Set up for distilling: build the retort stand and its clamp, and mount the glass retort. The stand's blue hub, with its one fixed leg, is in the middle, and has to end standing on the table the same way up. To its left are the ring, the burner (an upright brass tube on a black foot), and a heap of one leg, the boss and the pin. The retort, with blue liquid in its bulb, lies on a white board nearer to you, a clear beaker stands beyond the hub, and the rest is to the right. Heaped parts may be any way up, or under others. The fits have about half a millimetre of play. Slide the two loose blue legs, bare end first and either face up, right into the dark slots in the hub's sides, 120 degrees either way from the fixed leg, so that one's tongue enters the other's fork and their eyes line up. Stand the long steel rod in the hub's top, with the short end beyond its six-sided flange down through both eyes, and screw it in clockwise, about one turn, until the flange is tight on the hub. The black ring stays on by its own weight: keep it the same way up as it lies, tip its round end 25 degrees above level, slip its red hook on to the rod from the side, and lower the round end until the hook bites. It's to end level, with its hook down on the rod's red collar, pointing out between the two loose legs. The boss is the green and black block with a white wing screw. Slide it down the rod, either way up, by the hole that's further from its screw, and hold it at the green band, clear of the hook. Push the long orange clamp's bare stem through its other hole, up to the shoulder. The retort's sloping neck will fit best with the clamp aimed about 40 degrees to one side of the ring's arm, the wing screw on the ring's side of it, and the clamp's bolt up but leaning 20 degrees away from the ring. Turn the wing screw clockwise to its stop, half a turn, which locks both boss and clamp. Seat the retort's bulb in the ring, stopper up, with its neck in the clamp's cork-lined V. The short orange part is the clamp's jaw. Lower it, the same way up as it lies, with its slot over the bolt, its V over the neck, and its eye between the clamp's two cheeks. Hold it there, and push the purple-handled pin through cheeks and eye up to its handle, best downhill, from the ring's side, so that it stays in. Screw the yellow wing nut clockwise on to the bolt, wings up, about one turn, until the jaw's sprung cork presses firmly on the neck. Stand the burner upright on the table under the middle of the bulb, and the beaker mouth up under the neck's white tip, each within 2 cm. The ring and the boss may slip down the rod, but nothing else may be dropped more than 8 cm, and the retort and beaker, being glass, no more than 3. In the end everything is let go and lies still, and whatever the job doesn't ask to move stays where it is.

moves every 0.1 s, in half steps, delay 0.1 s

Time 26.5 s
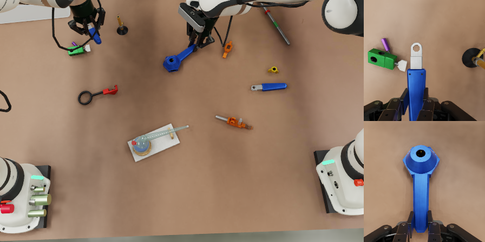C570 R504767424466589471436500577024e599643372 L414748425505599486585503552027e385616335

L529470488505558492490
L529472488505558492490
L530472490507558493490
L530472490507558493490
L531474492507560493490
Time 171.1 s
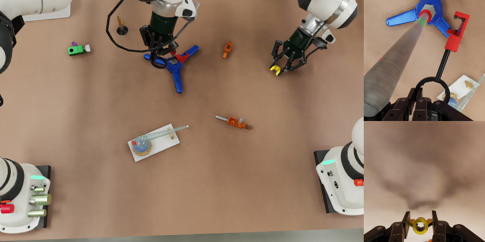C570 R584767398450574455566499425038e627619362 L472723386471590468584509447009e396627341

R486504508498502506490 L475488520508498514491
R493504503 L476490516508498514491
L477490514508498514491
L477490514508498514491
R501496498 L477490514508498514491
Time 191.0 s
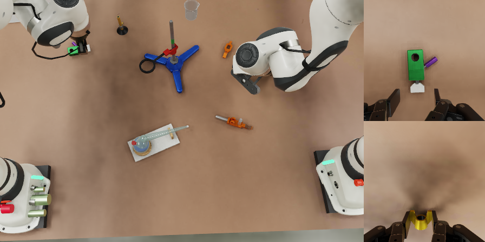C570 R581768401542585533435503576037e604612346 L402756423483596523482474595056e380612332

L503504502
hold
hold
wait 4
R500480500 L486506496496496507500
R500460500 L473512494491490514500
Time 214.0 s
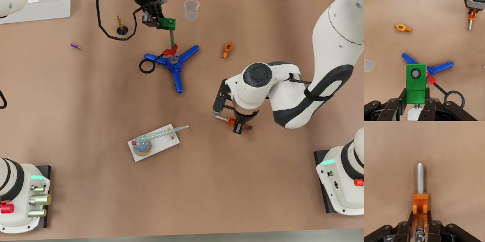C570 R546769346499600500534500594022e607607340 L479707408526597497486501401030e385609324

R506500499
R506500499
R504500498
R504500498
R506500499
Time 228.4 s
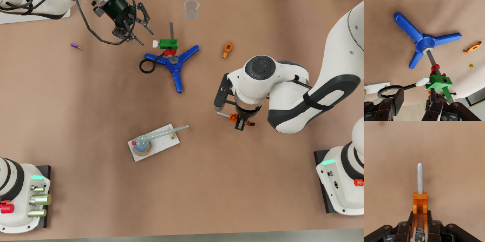C570 R546760346500600500534500594022e612601327 L467727407564566460571468563045e381618340

L492512497456460505500
L493512496456460505500
L493510496456462505500
L493510496454462506481
L493510496452464505481
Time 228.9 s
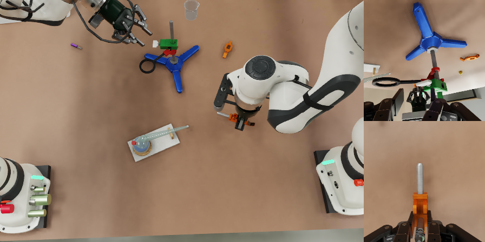C570 R546760346500600500534500594022e612601327 L466728407572557461554488583045e380619341

L492510497452464505485
L492512497453464503494
L492512497453464503500
L493512496451466502500
L493510496451466502500
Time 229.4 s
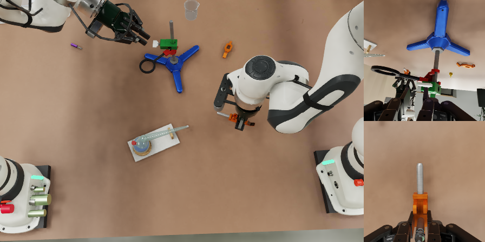C570 R546760346500600500534500594022e612601327 L466728407581547464532516593026e379620343

L493510496450468501500
L493510496450468501500
L492510497450468501500
L492510497450468501500
L493510496448470500500
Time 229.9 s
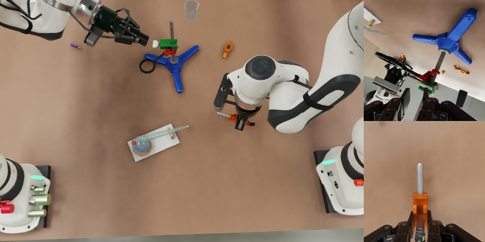C570 R546760346500600500534500594022e612601327 L466729407587538468515540590026e377621344

L493510496447472497500
L493510496447472497500
L495510497447472497500
L495510497447472497500
L496508495447474495500
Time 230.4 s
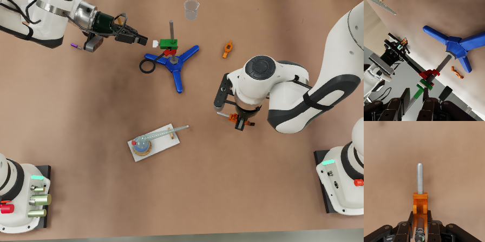C570 R546760346500600500534500594022e612601327 L465729408592529475501565576026e376622346

L497508493445476493500
L499508494445476493500
L498508496446476492500
L498508496444476491500
L498508496444478491500
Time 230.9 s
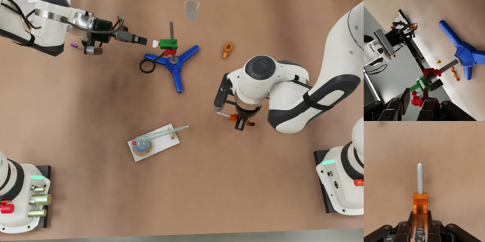C570 R546760346500600500534500594022e612601327 L465730408597517483493587549026e374624348

L498508496444480488500
L498508496444480488500
L498508496445482486500
L499508494443482485500
L505510496455486488500
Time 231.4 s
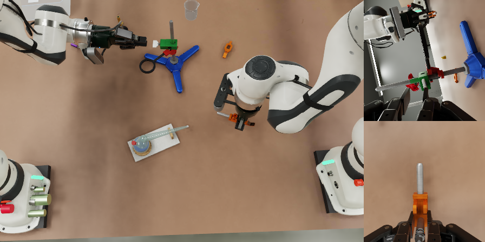C570 R546760346500600500534500594022e612601327 L465730408599506492496598519026e373626350

L510514495468490491500
L515514495477494495500
L515512495482496495500
L509510496485496498500
L504510498489498498500
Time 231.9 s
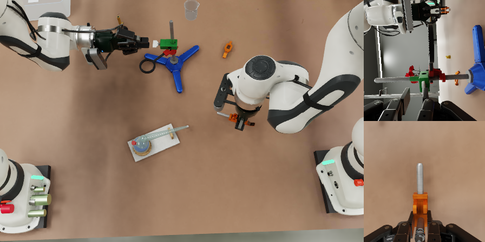C570 R546760346500600500534500594022e612601327 L467731408600501497499600504026e372628352

L501510498491498499500
L499510497491498499500
L499510497491498499500
L499508497493500500500
L499506497
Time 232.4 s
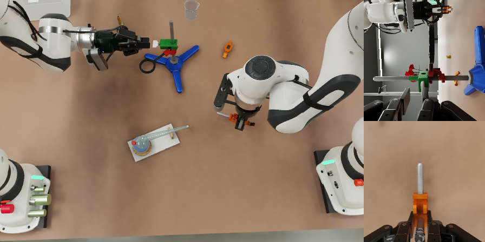C570 R546760346500600500534500594022e612601327 L467732408600500497500600501026e372629353

hold
hold
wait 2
R484492506501510503490 L512504503
R468484513500520504490 L524508503503500499500
R446472525500534507490 L533508504
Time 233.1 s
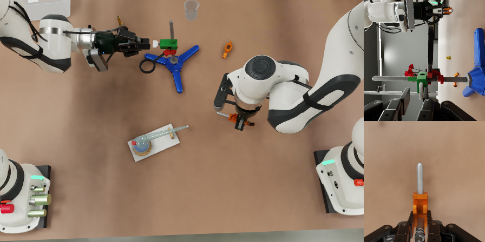C570 R546760346499600500535500594022e612601327 L467732407600500498500600498026e373629353

R427462532499544509490 L540508504
R417456537498550511490 L538508503
R414454535496552510490 L535508505
R415454533495552508490 L525510506
R414456528493552507490 L517512506
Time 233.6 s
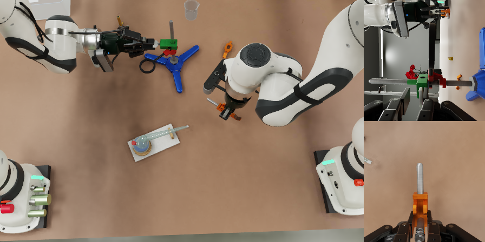C570 R535754352492600501555503583022e612601327 L472732407600498497502600498026e375630354

R412458527493554507490 L512512508
R412460527490554508490 L510512506
R412462527487554509490 L510510506
R412464527485554509490 L510510506
R412466527483554508490 L510512506
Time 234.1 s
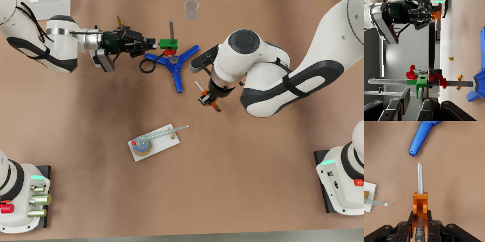C570 R519744359484599505580510560022e610601327 L473732407600498497502600498026e375631354

R409468528482554510490 L507510504
R434480518484538506490 L503506502
R434482518484538506490 L502504501
R431480520482542505490
R444488514483534504490
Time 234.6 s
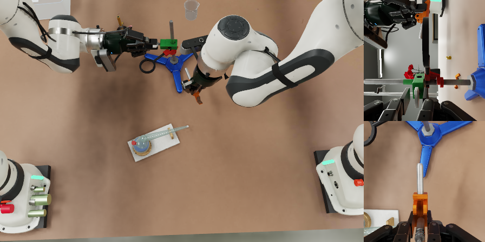C570 R507737364477597506590519539022e609603330 L474733408600500497500600499026e375631354

R435484516482534505490
R429482522482536505490
R435486520485532505490
R430484524484534506490
R431486527482534505490
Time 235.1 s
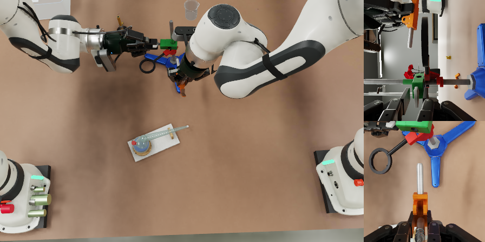C570 R496731368472596507595527519022e607604333 L474734408600500497500600500026e375631354

R432488528482532505490
R449498520485524502490
R458506521485524502490
R466510521483526504490
R467512522483528504490
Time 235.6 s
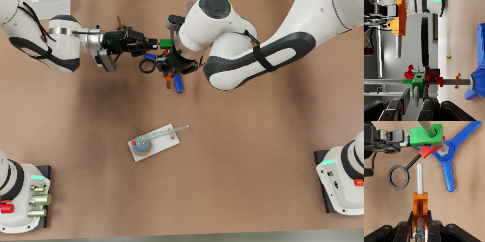C570 R485726373466594507594534501022e604607336 L474734408600500497500600500026e375631354

R472512518485524505490
R478518517489516502490
R485522516490510501490
R488526519491508499490
R490526520491506499490
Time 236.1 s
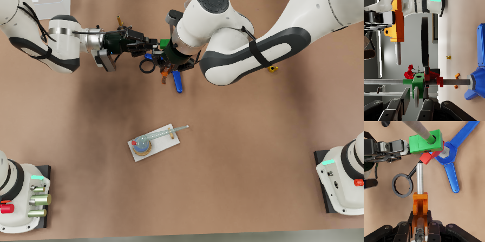C570 R483725376465593507593536491022e603608338 L474734408600500497500600500026e375631354

R490528520491506499490
R490526515494504498490
R491524511494502498490
R491522506494502498490
R491520504
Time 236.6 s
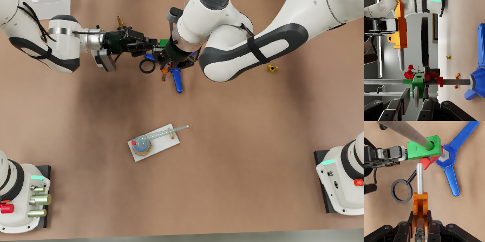C570 R483727379465593507593536489022e602609340 L474734408600500497500600500026e375631354

R491520504
R491520504
R493518503
R494514501
R497508501
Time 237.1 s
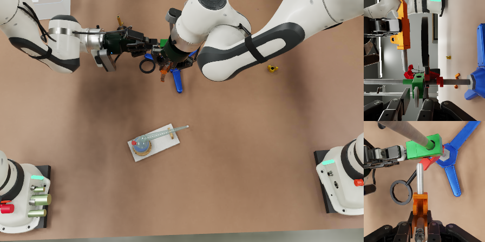C570 R482729380464593505593536488022e601610341 L474734408600500497500600500026e375631354

hold
R503496499
R506496499
R506496499
R507496497
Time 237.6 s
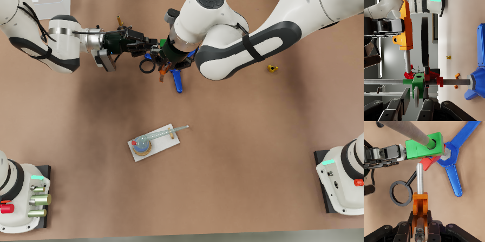C570 R481729380465593504593536487022e600611343 L474734408600500497500600500026e375631354

R506496499
R506496499
R506496499
R506496499
R506496499 L498498499500500500474
R506498499 L498498499500500500474
R504498498 L498498499500500500478
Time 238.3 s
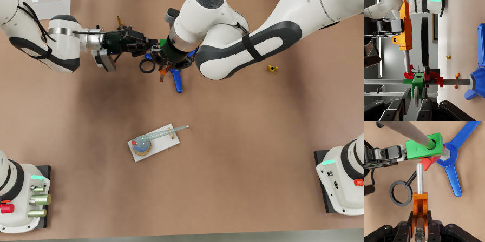C570 R481729380465594504593535488022e600611342 L474734408600500497500600500017e375631354

R504500498 L498498499500500500488
R504502498 L498498499500500500495
R504502498 L498498499500500500495
R504502498 L498498499500500500495
hold
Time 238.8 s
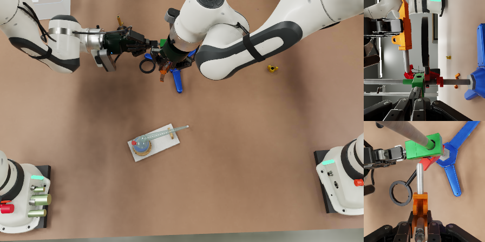C570 R481729380465594504593535487022e601611342 L474734408600500497500600500005e375631354

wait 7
L500500500499500494495
L500500500499500490495
L500494500499500490495
L500490500499500490495
L500484500500504493495
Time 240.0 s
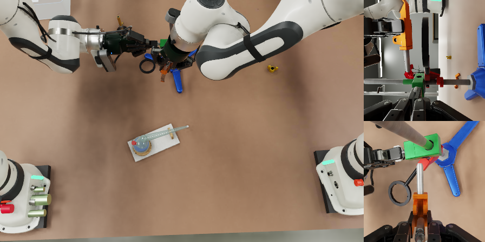C570 R482729380465594505593535488022e601611342 L474733408600499498501600499005e375631354

L501480503500508493495
L500476504500512493495
L500474504500514493495
L501474506499516494495
L501476506499518494495
L500478507498518496495
L500478507498518496495
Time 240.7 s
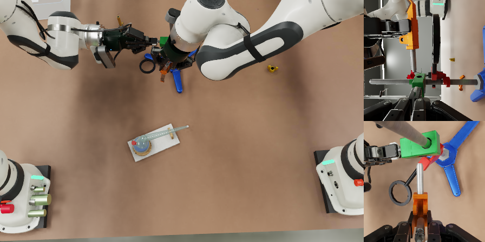C570 R482729380465594505593535488022e601611342 L474730408600498493502600501006e375631354

L500486504498516496495
L500492504498512496495
L499498502498510496495
L499502502497508498495
L499502502497508498495
